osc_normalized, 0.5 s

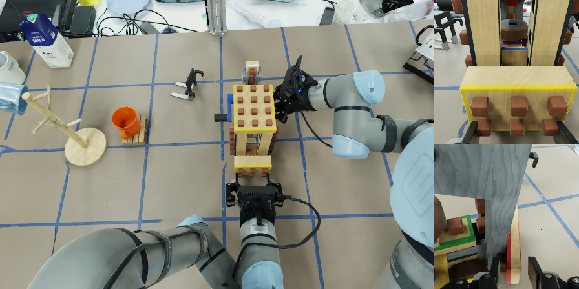R 642 -139 73, 34 65 -68, 93 -35 12, 34. L 416 -82 69, 87 -2 -50, -3 -100 0, 78. Camera 177 -20 802, 42 4 -91, -2 -100 -5

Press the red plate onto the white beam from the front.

[-0.001, 0.002, 0.002, 0.000, 0.000, 0.000, 0.99, 0.000, 0.000, 0.000, 0.000, 0.000, 0.000, 0.14]
